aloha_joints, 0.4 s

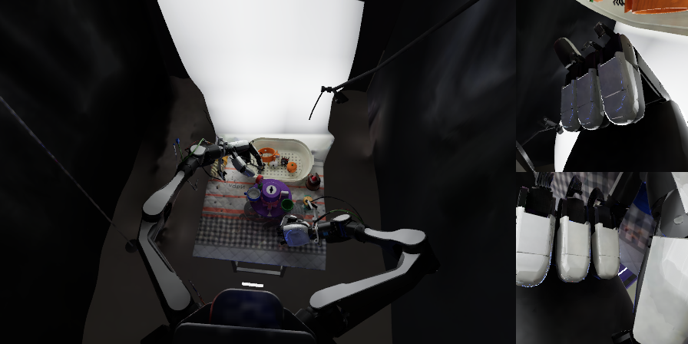R joints -49 -51 56 -77 50 -78, 351 -126 40, 32 10 -94, 32 -95 1, 8, tips 36 87 68, 38 52 73, 22 74 7, 37 72 -7, 50 71 -23. L joints 16 -85 116 95 -39 -89, 530 18 151, -50 -85 -16, 84 -43 -31, 52, tips 23 -110 80, 23 -32 82, 19 -76 9, 34 -74 0, 49 -77 -18. Camera -94 -8 1162, 52 1 -86, 4 -100 1
[0.275, -1.489, 2.031, 1.664, -0.686, -1.549, 0.55, 0.023, -0.110, 0.080, 0.023, -0.032, 0.082, 0.019, -0.076, 0.009, 0.034, -0.074, 0.000, 0.049, -0.077, -0.018, -0.856, -0.899, 0.973, -1.350, 0.871, -1.367, 0.09, 0.036, 0.087, 0.068, 0.038, 0.052, 0.073, 0.022, 0.074, 0.007, 0.037, 0.072, -0.007, 0.050, 0.071, -0.023]

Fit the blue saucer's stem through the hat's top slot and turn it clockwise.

[0.231, -1.313, 1.467, 1.403, -0.055, -1.381, 0.91, 0.021, -0.121, 0.081, 0.021, -0.023, 0.083, 0.019, -0.076, 0.009, 0.034, -0.074, 0.000, 0.049, -0.077, -0.018, -0.857, -0.896, 0.965, -1.331, 0.861, -1.386, 0.00, 0.036, 0.087, 0.068, 0.038, 0.051, 0.074, 0.022, 0.074, 0.007, 0.037, 0.072, -0.007, 0.050, 0.071, -0.023]
